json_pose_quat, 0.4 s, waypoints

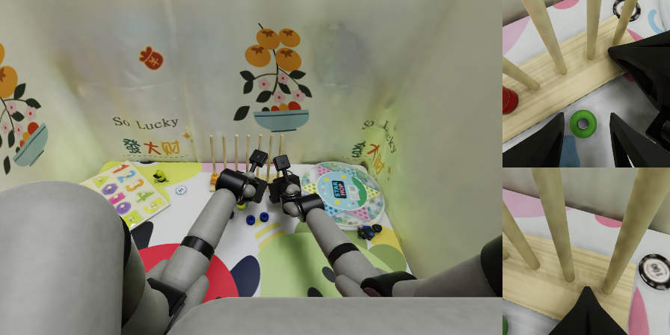R 627 -24 23, 79 30 -54, 35 -94 0, 0. L 578 40 52, 57 -31 -76, -48 -88 -1, 38. Base. Camera 67 60 667, 70 0 -71, 0 -100 1
{"right": {"position": [0.627, -0.024, 0.023], "rotation": [0.087, -0.862, -0.158, -0.474], "gripper": 0.000}, "left": {"position": [0.578, 0.040, 0.052], "rotation": [0.082, 0.909, -0.233, 0.334], "gripper": 0.038}, "base": [0.000, 0.000, 0.000]}

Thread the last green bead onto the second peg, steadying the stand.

{"right": {"position": [0.631, -0.023, 0.030], "rotation": [0.087, -0.860, -0.157, -0.477]}, "left": {"position": [0.578, 0.040, 0.047], "rotation": [0.131, 0.871, -0.331, 0.339], "gripper": 0.039}}
